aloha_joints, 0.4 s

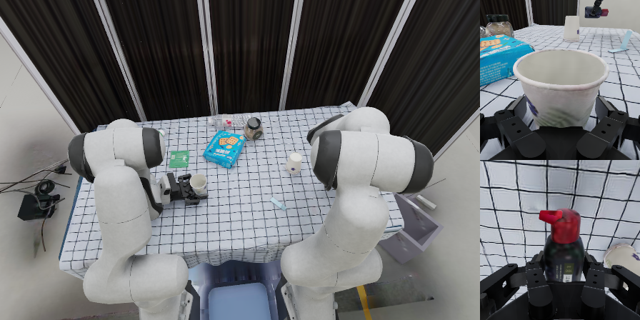R joints -3 6 -15 -149 53 169 63, 450 -428 105, 33 3 -94, -8 100 0, 44. L joints 0 36 10 -139 -97 102 128, 438 119 21, 28 -91 -30, -96 -30 0, 85. Camera -188 -7 1114, 57 -3 -82, -7 -100 -1
[0.000, 0.623, 0.182, -2.424, -1.696, 1.785, 2.234, 1.00, -0.054, 0.107, -0.253, -2.608, 0.918, 2.954, 1.099, 0.52]

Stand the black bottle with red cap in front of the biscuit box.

[-0.001, 0.624, 0.182, -2.424, -1.696, 1.785, 2.234, 0.99, 0.002, -0.048, -0.325, -2.642, 0.329, 2.777, 1.723, 0.05]
